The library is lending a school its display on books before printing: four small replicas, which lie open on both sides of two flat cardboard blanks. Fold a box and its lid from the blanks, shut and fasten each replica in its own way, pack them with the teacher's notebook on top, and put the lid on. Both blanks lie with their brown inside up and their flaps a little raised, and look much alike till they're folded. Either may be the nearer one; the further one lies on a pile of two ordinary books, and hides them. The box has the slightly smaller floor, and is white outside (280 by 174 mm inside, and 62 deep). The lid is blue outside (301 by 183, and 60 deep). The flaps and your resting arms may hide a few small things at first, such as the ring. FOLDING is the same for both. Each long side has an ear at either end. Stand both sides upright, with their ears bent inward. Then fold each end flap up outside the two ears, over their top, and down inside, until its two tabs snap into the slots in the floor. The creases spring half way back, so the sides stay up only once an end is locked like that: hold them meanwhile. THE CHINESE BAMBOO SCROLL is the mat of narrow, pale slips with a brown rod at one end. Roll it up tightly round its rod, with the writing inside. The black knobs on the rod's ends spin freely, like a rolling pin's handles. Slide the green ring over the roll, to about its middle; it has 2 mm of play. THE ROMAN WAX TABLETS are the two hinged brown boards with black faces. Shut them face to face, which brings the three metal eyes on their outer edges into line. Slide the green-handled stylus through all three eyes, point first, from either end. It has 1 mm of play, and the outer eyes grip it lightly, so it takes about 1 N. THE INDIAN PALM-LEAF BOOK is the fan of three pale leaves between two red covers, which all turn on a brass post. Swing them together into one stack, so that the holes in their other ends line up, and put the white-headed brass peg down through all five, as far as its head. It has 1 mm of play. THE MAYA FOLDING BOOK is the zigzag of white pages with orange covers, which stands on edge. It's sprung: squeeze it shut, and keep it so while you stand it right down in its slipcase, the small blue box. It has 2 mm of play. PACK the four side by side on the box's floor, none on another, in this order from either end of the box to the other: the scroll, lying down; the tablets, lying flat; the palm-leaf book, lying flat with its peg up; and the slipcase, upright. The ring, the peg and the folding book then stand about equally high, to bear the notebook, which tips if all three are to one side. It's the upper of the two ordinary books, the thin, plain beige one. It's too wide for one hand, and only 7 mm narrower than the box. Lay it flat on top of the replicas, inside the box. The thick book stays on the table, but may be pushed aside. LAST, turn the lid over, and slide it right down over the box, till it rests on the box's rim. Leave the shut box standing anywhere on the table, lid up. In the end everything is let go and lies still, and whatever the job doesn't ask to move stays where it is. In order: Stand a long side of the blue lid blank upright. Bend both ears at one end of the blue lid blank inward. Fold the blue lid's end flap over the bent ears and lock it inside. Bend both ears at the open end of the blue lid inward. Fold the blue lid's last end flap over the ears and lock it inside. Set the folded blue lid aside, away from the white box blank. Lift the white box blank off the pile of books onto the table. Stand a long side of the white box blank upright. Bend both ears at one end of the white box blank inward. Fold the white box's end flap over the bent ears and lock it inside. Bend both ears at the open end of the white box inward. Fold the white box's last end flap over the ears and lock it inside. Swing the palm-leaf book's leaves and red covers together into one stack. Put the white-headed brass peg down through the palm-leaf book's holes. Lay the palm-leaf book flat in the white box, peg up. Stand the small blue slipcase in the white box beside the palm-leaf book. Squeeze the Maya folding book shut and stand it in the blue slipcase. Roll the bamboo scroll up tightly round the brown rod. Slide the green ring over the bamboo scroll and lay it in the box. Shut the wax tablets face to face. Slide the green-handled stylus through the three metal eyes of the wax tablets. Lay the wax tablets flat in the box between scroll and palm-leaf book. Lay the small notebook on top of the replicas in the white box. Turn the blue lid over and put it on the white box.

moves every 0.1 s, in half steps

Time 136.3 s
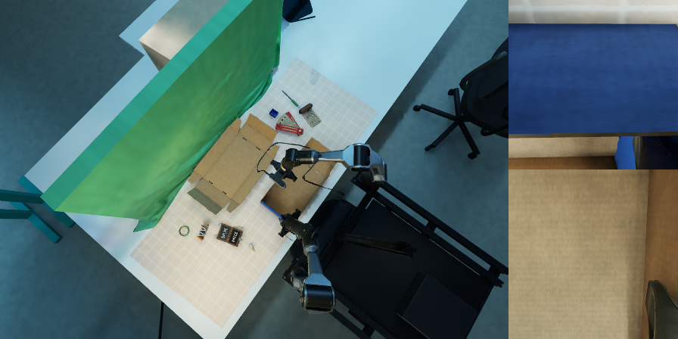C578 R532795305489598483421502562003 L533796254464589528439500421014

R516514477496500491499 L501504506
R516514477496500491499 L501502506502504500486
R516514475496500491499 L501502506502504500486
R516514475496500491499 L504502509502504499492
